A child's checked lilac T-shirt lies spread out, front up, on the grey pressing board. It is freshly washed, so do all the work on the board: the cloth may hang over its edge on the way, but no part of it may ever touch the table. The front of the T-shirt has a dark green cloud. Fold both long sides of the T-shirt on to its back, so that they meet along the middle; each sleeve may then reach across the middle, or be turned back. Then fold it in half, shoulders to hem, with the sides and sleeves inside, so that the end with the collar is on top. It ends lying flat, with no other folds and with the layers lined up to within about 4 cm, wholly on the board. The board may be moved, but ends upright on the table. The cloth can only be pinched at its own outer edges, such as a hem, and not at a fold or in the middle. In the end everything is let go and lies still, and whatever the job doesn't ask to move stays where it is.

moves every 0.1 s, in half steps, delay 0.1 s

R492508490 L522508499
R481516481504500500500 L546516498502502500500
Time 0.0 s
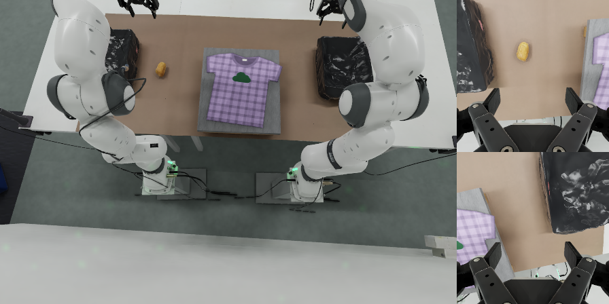C575 R606686434505600491597493475088e606637323 L414682442500600496599500489088e406636328

R464530464506498500493 L586532496504504500493
R449540446510498502493 L620546494508504498493
R439546429512500501489 L646558491510502498488
R432550415514500501495 L655562485510502498495
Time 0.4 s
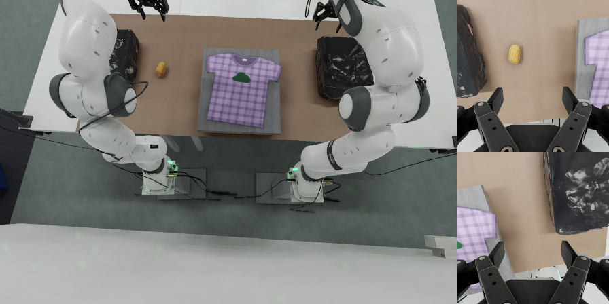C575 R601691432505600492597493477081e605636319 L426686442500600498599500486081e407636327

R428554409516500503491 L657562480510502498490
R430556407516500503495 L655558479510502498495
R432558409516500503491 L651558481510502498491
R434558411516502503495 L649558485510502498495
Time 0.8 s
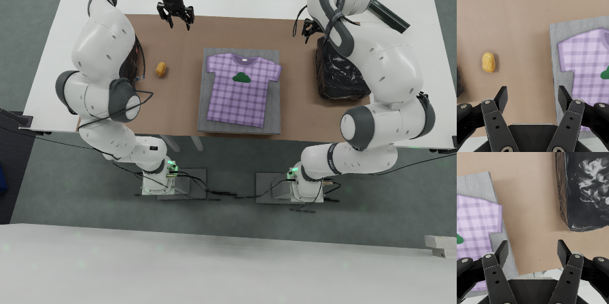C575 R591698422506600498598494479071e603634305 L451695440500600502598500482071e410636327

R434558413516502503492 L650560491510502498492
R434558415516502503500 L650564497510502498500
R436558417518500503494 L650566503512504499493
R436556419518500503500 L652568507512504501500
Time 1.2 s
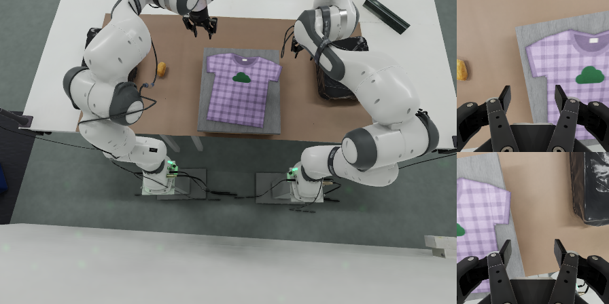C575 R579708410505600505598496481063e603635290 L478704436503600506598498479063e414637329

R438556419518500503495 L654568507512504501495
R438554419516502503500 L658564506510504500500
R438554419516502503500 L661560510510504500500
R440554421518502503500 L663556514510504500500
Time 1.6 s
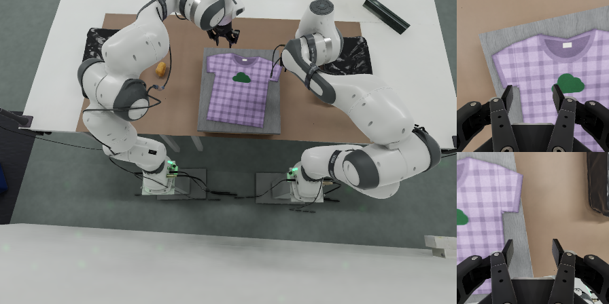C575 R569716399505599510598497482058e603637279 L501714434502599511597500475058e420641336

R440552423518502503500 L667556518510504498500
R442552425518500503500 L671558518510504498500
R444552425518500503500 L673560518510504496500
R444552427518502503500 L675560516508504496500
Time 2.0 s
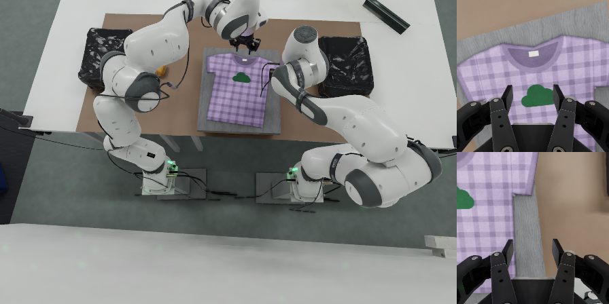C575 R558725389504599516599498484058e604640270 L524723432502599516596502471058e429648346

R445552429518502503500 L677560516508502496500
R445550429518502503500 L677558518510502498500
R449546434518502503500 L663556518508502498500
R455542440516502503500 L651554517508500500500
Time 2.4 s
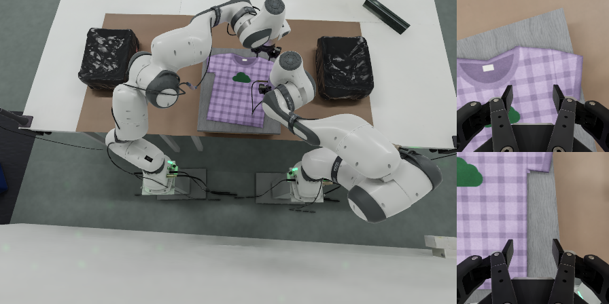C575 R548733378504597522599499485058e606643264 L549732431505598520594502467058e442660354

R468532453514502503500 L619542518506498500500
R478522467512502503500 L591530522506498500500
R491510482510502506500 L555514523
R498502494508504506500 L527502525
